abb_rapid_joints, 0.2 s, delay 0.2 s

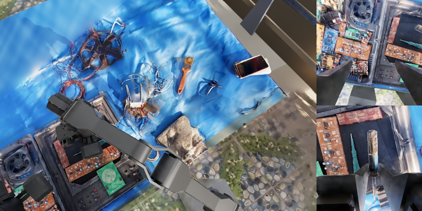R joints 32 139 128 -67 -9 -50, 429 70 61, 10 25 -96, 99 -13 7, 15. L joints 6 84 74 -67 0 -10, 296 262 155, 23 2 -97, 27 -96 4, 86. Camera 181 -87 777, 30 -15 -94, -45 -89 0
T_ROB_R: MoveAbsJ [32.0,139.1,128.2,-66.6,-9.1,-49.9], vmax, fine, tool0;
T_ROB_R: g_MoveTo 15.4;
T_ROB_L: MoveAbsJ [5.9,83.8,74.2,-67.0,0.0,-10.0], vmax, fine, tool0;
T_ROB_L: g_MoveTo 85.9;

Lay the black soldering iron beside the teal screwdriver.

T_ROB_R: MoveAbsJ [33.2,142.0,132.3,-67.6,-10.4,-56.5], vmax, fine, tool0;
T_ROB_R: g_MoveTo 0.0;
T_ROB_L: g_MoveTo 85.7;
